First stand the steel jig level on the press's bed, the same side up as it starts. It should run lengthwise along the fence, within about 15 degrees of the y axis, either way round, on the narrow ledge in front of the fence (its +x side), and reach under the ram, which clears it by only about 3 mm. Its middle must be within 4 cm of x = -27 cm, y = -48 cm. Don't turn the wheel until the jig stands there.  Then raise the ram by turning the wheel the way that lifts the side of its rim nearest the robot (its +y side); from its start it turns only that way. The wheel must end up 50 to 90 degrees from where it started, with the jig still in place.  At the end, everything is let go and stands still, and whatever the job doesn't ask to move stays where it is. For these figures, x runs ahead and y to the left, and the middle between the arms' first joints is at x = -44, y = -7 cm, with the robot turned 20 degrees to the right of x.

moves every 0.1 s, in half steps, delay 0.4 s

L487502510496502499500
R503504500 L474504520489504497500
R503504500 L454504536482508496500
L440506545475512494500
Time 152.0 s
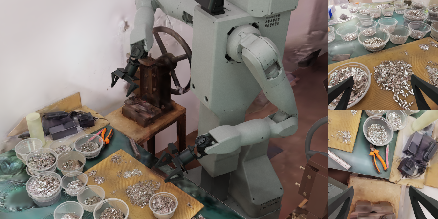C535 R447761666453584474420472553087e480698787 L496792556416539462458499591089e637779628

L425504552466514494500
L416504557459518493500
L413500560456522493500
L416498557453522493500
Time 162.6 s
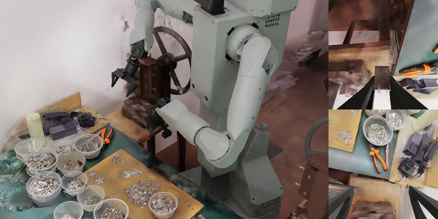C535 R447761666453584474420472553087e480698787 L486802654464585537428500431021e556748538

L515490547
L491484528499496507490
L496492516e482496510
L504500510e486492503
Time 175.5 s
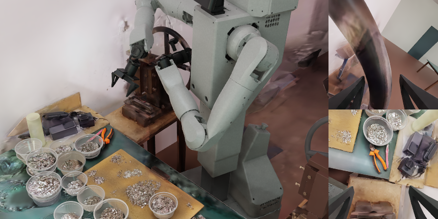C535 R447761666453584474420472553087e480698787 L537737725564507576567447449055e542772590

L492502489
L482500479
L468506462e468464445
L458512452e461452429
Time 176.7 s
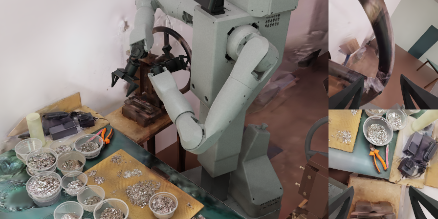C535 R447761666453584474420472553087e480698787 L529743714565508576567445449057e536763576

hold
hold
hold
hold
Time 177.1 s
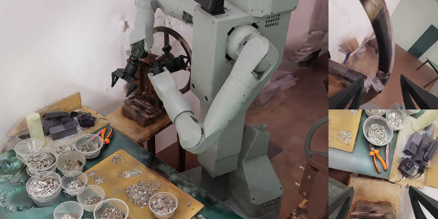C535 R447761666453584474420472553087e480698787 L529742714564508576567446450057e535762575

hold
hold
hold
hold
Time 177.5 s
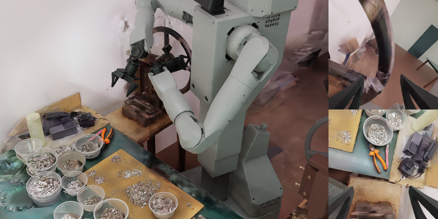C535 R447761666453584474420472553087e480698787 L529742714564508576567446449057e535762575

hold
hold
hold
hold
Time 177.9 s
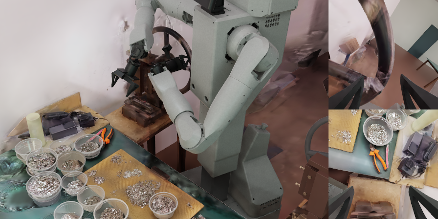C535 R447761666453584474420472553087e480698787 L529742714564508576567446449057e535762575

done
